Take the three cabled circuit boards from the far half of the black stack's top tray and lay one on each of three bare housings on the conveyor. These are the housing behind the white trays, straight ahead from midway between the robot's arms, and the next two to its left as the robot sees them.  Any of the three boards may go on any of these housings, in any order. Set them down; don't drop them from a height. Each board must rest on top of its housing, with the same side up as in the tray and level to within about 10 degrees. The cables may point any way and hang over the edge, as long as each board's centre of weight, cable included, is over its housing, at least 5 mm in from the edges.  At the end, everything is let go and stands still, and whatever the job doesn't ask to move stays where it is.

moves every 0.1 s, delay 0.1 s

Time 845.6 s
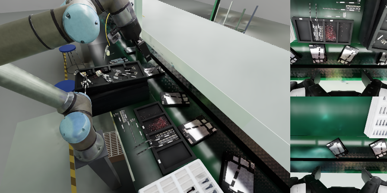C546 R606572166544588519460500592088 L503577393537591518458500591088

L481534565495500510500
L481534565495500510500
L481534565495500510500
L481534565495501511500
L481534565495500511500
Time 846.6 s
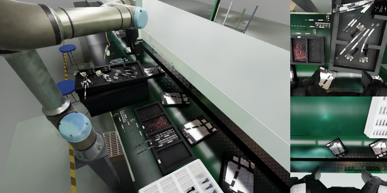C546 R606572166544588519460500592088 L486607449506600502458500591088

L492515529498501505500
L494512521499500503500
L497505510
L498502505
hold
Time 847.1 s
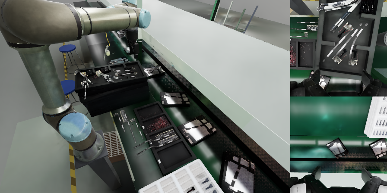C546 R606572166544588519460500592088 L483613460501600500459500591088

hold
hold
L498505506500500501460
L497511511500501501460
L495525521500502500460
L494533527500503500476
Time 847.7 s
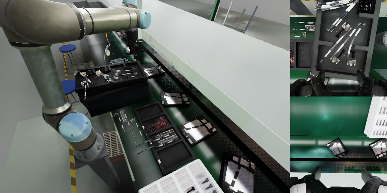C546 R606572166544588519460500592088 L483616462500600500459500591062

L494545528500502500493
L495550524
L496548515
L497542508499501500500
L499529501
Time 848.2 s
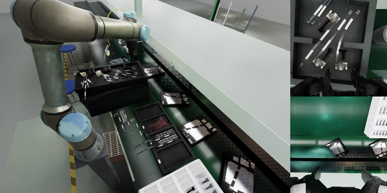C546 R606572166544588519460500592088 L480635473500600500461500592046

L500522500
L500511499
L500506499
hold
hold
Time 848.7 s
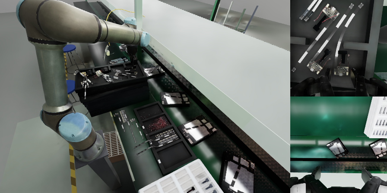C546 R606572166544588519460500592088 L480642473500600500462500593046

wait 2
L500501500
L500502500
L501502500
L501503500
L501503500
L501503500
L501503500
L501503500
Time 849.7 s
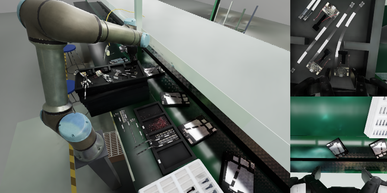C546 R606572166544588519460500592088 L480643473500600500462500592046

L501504500
L501504500
L501504500
L501503500
L501503500
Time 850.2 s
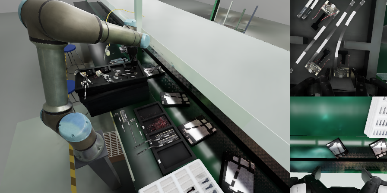C546 R606572166544588519460500592088 L480645473500600500462500592046

L501503500
L501503500
L501503499
L501503499
L501503499
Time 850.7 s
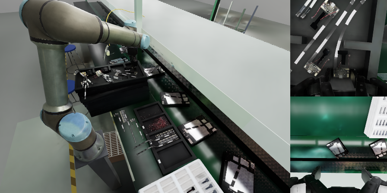C546 R606572166544588519460500592088 L480646473500600499462500592046

L501503500
L501503500
L501503500
L500500500
hold
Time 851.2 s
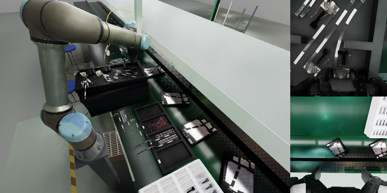C546 R606572166544588519460500592088 L481646473500600500462500592046

hold
hold
hold
L500499500
L500499500500500500460
L500499500500500500460
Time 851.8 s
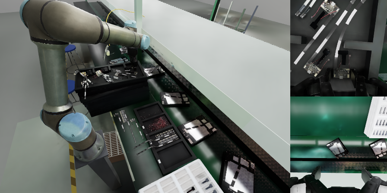C546 R606572166544588519460500592088 L481646473500600499462501593046

L500500501500500500460
L500500500500500500468
L500500500500500500468
L500500500500500500468
hold
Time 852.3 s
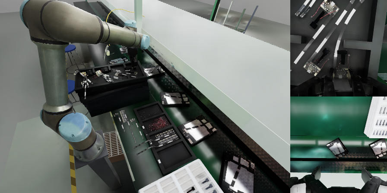C546 R606572166544588519460500592088 L481646473500600499462500593033

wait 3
L500489500
L500478500
L500454500
L500440500
L501430501
L501432501
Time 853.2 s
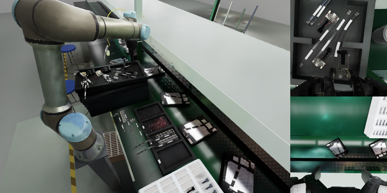C546 R606572166544588519460500592088 L480630473500600499462501593033

L501444501
L500456500
L500477500
L500489500
hold
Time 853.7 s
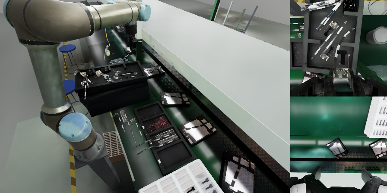C546 R606572166544588519460500592088 L481611473500600499462501593033

hold
hold
hold
hold
hold
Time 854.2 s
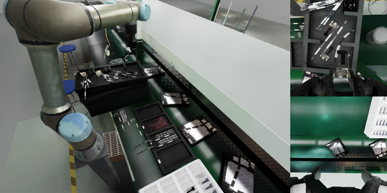C546 R606572166544588519460500592088 L481610473500600499462501593033

hold
hold
hold
hold
hold
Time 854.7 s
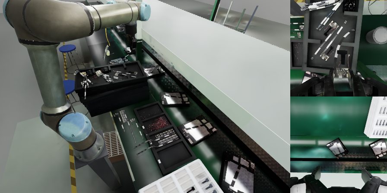C546 R606572166544588519460500592088 L481610473500600499462501593033

hold
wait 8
L501500491501502499490
L502499481501503499490
L503497460501507498490
L504496447501510498490
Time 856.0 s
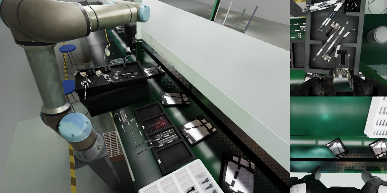C546 R606572166544588519460500592088 L481610469501600500464500593033

L505496431502513497490
L506495426502514497490
L507495421502515497490
L508495422502515497490
L512499422503516497490
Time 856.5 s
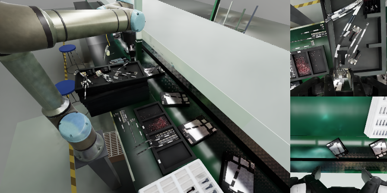C546 R606572166544588519460500592088 L483608438505600502484498599033

L517501424503516496490
L525507426504518496490
L531510429504518496490
L540516434504520497490
L545518439505520497490
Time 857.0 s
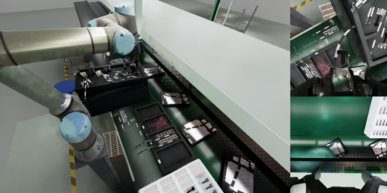C546 R606572166544588519460500592088 L493611404512599506511493599033

L551523446505520496490
L554526449506520496490
L556528452506520497490
L557528453506520497490
L557528453506519497490
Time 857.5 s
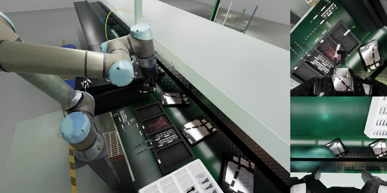C546 R606572166544588519460500592088 L516621380520598509540483590033

L557529454507519497490
L557529453508520498490
L557529453508520498490
L557529453508520498490
L558529453508519497490
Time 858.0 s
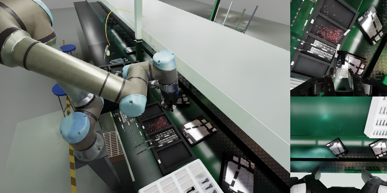C546 R606572166544588519460500592088 L542634359527595513564472571033

L558528454508519498490
L558528453509519498490
L558528453509519498490
L557529453510519498490
L557529453510518499490
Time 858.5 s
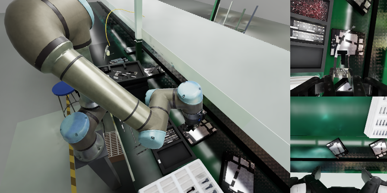C546 R606572166544588519460500592088 L567646338536592516580461545033

L557529453510518499490
L558529453510518499490
L558529454511518499490
L557531454511517499490
L557533455510516499490
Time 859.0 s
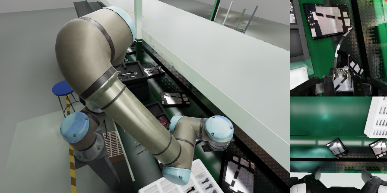C546 R606572166544588519460500592088 L593659317543588520588454514033

L555538457508513500490
L554541459507511500490
L552548463504506501490
L551551466502504501490
L546551471
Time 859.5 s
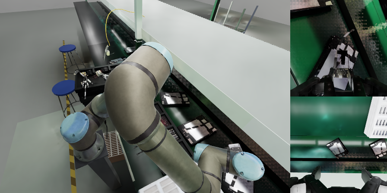C546 R606572166544588519460500592088 L618676299547586521588453494033

L541549473
L532542479499500504490
L525536483497500508490
L512524490494500514490
L504518496492500518490
